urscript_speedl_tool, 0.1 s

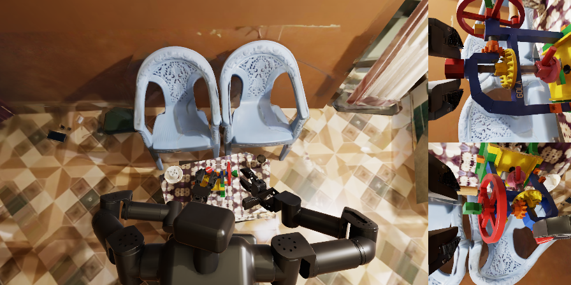R 133 1157 359, -53 50 68, -2 -81 58, 43. L -40 1115 361, 25 34 91, -96 -1 27, 32. Camera 1405, -1 90 43, 100 1 0

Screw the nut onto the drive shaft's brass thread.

speedl(in_tool([0.015, -0.036, -0.010, -0.30, -0.02, -0.22]), a=5) # right
rq_move(144) # right
speedl(in_tool([0.000, 0.000, 0.000, 0.00, 0.00, 0.00]), a=5) # left
rq_move(253) # left
